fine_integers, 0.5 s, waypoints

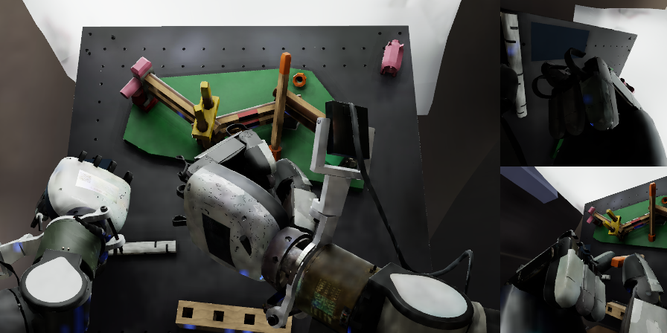R 392 -31 253, 40 -8 -91, -28 -96 -4, 9, tips 41 88 63, 42 53 68, 23 74 2, 36 73 -13, 47 71 -29. L 388 200 57, -8 0 -100, 100 -1 -8, 27, tips 35 -98 76, 32 -43 79, 25 -73 17, 41 -70 5, 56 -67 -8. Camera 153 -24 854, 38 1 -93, -4 -100 -3
39241,-3105,25321,30179,-4489,6462,942,4075,8758,6337,4213,5254,6821,2263,7407,180,3591,7298,-1294,4735,7086,-2889,38798,19968,5740,-21874,-21701,862,2666,3452,-9760,7629,3212,-4276,7870,2549,-7313,1681,4080,-6984,484,5634,-6666,-765

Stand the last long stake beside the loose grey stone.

48296,-7384,24140,29167,-6024,9074,0,4075,8762,6338,4214,5247,6825,2267,7408,185,3587,7297,-1298,4729,7084,-2896,38812,19993,5747,-21869,-21705,855,2340,3451,-9772,7632,3212,-4277,7869,2548,-7313,1681,4078,-6984,481,5636,-6667,-761
